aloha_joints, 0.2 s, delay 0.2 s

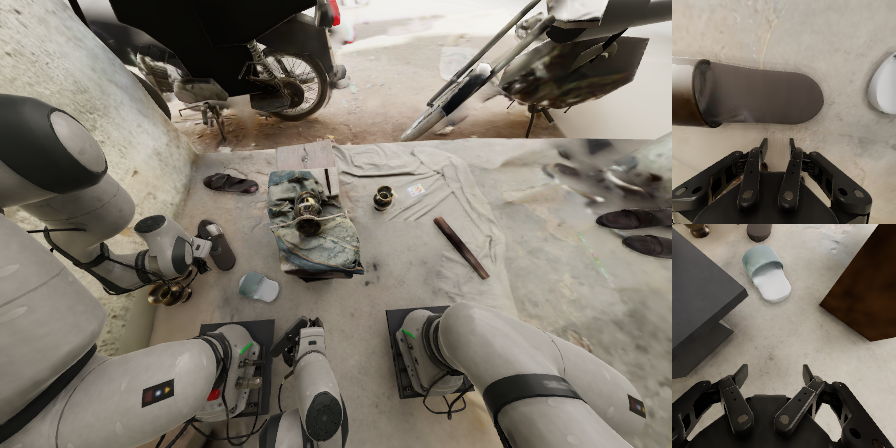R joints -29 -52 147 -136 122 178 -35, 30 100 87, 33 23 -91, 64 -77 4, 89. L joints 12 42 15 -149 6 186 69, 295 512 36, -13 12 -99, -78 -62 2, 40. Camera 97 5 864, 40 -7 -91, -7 -100 5
[0.215, 0.727, 0.262, -2.606, 0.100, 3.244, 1.206, 0.45, -0.500, -0.904, 2.559, -2.377, 2.135, 3.098, -0.606, 1.00]

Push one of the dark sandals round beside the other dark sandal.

[0.162, 0.804, 0.234, -2.542, 0.078, 3.242, 1.169, 0.45, -0.500, -0.904, 2.559, -2.377, 2.135, 3.098, -0.606, 1.00]
